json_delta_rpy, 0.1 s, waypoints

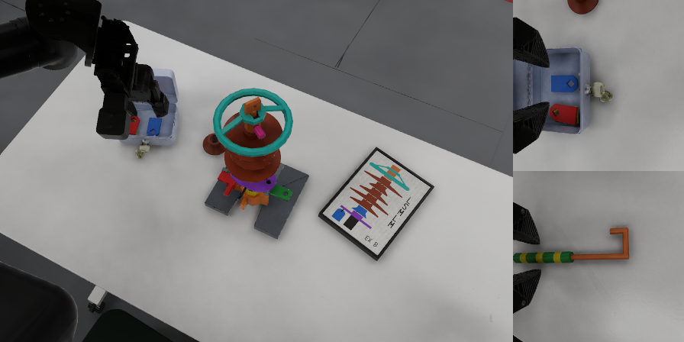R 356 -456 12, -9 21 -97, -92 -39 0, 32. L 554 277 79, 16 8 -98, -43 90 0, 44. Camera 157 -213 954, 40 22 -89, 49 -87 0

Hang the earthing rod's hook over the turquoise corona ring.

{"right": {"position": {"x": -1.7, "y": -1.0, "z": 4.0}, "rotation": {"roll": -0.3, "pitch": 0.4, "yaw": 0.0}, "grip": 0.00}, "left": {"position": {"x": 0.0, "y": 0.5, "z": 0.8}, "rotation": {"roll": -0.5, "pitch": -0.2, "yaw": 0.5}, "grip": 0.47}}
